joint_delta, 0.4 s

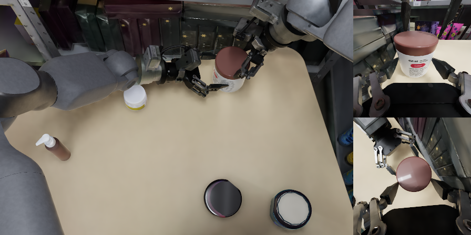R joints 42 68 -92 70 68 -36 -42, 596 -18 99, 8 32 -95, 97 -22 0, 86. L joints 158 57 -78 -67 -89 -33 32, 594 20 50, 31 -90 -31, -95 -32 -1, 88. Camera 97 78 928, 36 5 -93, 14 -99 0

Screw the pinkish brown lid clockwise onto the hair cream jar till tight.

R548498442586784447759484 L501503500499501499504489
